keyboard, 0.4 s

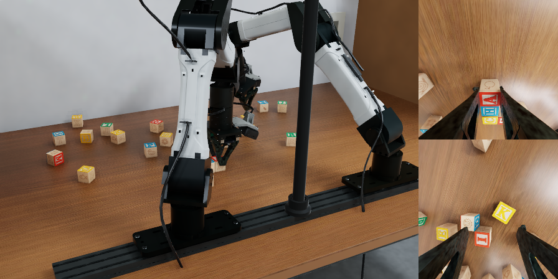R 91 474 1379, 15 92 37, 74 15 -66, 61. L 26 521 1088, -2 100 -2, 45 -1 -90, 29. Camera 548, 0 39 92, 100 0 0

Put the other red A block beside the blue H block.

R> x1 L> x11
